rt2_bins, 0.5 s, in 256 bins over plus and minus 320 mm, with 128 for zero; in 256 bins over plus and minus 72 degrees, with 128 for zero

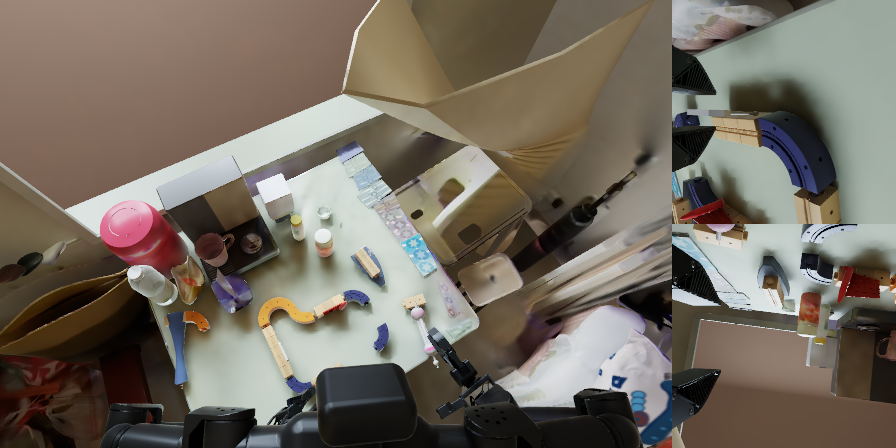R 287 -243 199, 83 54 -11, 3 16 99, 56. L 118 100 96, 50 -46 -73, 84 48 26, 28. Camera 64 28 1450, 42 1 -91, 0 -100 -1

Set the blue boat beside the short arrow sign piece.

0 128 128 128 128 128 128 113 125 131 133 128 128 128 184
